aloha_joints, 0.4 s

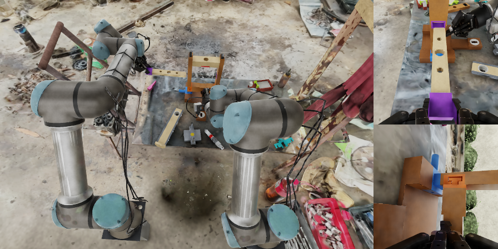R joints 100 -56 97 -19 86 -90, 705 -24 67, 90 23 -38, 37 7 93, 0. L joints 91 -50 64 -102 -127 272, 747 295 186, -1 -60 -80, -100 1 0, 36. Camera -135 47 1015, 54 1 -84, 6 -100 2
[1.589, -0.880, 1.115, -1.782, -2.212, 4.750, 0.42, 1.747, -0.978, 1.688, -0.324, 1.506, -1.570, 0.00]

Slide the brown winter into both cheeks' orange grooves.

[1.589, -0.880, 1.115, -1.782, -2.212, 4.750, 0.00, 1.744, -0.965, 1.674, -0.320, 1.503, -1.570, 0.00]
